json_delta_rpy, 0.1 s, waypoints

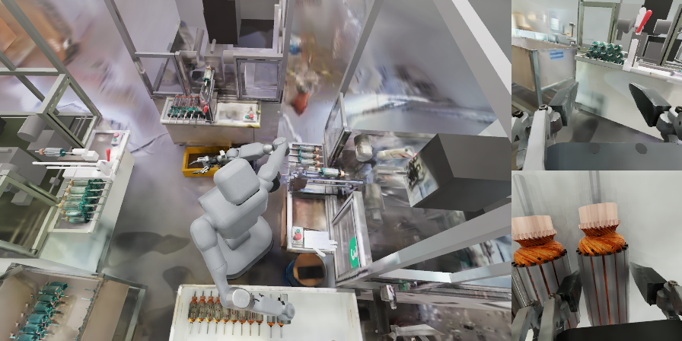R 528 -96 15, 1 0 -100, 65 76 1, 62. L -502 -31 403, -31 -95 0, -94 30 12, 65. Camera 440 -235 1852, -39 32 -86, 63 78 0

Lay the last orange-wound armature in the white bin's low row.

{"right": {"position": {"x": -3.0, "y": -1.3, "z": 21.6}, "rotation": {"roll": -0.2, "pitch": 0.8, "yaw": 0.1}}, "left": {"position": {"x": -0.5, "y": -0.8, "z": 0.4}, "grip": 0.75}}
